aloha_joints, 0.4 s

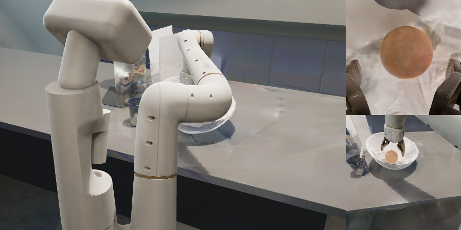R joints 23 21 17 55 -4 92 -127, 619 44 103, 13 16 -98, 24 95 19, 115. Camera -541 -582 645, 78 47 -40, 52 -86 0
[0.410, 0.365, 0.303, 0.959, -0.071, 1.614, -2.208, 0.63]

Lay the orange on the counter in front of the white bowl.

[0.449, 0.354, 0.230, 1.044, -0.039, 1.544, -2.233, 0.63]
